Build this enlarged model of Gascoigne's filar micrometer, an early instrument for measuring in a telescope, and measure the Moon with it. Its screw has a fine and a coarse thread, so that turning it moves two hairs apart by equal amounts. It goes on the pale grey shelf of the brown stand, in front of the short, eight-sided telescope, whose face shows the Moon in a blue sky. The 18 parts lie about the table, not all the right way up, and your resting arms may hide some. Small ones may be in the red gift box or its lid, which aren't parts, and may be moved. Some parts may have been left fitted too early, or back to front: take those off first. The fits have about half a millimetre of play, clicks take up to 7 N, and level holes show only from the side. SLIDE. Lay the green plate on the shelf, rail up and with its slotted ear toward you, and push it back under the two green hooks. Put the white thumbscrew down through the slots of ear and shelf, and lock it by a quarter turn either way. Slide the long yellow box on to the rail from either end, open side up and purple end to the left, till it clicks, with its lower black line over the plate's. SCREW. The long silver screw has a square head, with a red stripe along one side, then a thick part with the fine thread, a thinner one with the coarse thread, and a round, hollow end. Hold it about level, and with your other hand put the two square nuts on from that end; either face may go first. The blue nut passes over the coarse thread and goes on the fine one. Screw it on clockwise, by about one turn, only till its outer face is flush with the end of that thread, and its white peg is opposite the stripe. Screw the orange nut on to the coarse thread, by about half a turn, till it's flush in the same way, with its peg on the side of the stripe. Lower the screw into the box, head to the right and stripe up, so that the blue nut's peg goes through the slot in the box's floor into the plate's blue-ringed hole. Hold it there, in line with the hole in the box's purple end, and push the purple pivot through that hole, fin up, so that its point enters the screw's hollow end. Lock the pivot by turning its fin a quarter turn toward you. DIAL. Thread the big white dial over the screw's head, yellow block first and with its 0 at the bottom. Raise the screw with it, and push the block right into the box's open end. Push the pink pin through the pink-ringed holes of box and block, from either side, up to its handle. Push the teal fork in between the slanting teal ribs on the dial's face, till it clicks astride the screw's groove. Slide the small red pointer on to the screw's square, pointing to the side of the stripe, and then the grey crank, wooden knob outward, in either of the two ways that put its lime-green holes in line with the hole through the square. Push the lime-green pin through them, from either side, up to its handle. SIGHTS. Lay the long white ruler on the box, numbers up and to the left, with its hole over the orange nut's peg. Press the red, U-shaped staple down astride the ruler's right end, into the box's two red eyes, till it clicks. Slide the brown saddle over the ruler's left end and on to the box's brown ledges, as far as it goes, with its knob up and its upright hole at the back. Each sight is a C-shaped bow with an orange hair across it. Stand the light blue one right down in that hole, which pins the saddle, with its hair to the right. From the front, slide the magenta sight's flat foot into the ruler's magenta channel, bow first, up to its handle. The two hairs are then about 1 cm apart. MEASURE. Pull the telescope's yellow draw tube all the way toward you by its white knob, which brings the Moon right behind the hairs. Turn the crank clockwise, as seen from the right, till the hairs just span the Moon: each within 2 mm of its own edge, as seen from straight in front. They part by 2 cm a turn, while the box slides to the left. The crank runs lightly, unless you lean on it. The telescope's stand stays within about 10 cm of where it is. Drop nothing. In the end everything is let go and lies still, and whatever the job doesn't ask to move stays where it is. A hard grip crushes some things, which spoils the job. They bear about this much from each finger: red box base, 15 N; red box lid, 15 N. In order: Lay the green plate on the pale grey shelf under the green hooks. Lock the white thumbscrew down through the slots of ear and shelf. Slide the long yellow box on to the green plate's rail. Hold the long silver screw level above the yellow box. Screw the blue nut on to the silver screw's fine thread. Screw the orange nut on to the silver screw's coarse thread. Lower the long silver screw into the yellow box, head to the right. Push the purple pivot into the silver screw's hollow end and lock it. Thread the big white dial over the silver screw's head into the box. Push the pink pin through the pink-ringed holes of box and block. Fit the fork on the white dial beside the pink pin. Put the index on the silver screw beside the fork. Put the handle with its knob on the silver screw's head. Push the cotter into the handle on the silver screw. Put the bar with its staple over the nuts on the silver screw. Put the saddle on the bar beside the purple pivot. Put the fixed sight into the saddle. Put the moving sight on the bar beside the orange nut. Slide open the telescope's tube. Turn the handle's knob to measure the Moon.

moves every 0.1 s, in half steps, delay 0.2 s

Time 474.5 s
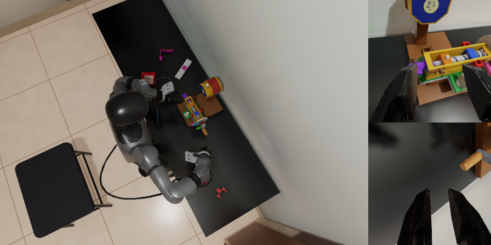C574 R526791296517586549496451587020e492728245 L496776361587547512521485403049e423772378

R511510465487516497500 L501506547497480510500
R511510465487514497500 L501506542495482509500
R511510465487514497500 L499504546497482510500
R507508475491510498500 L499500536498486506500
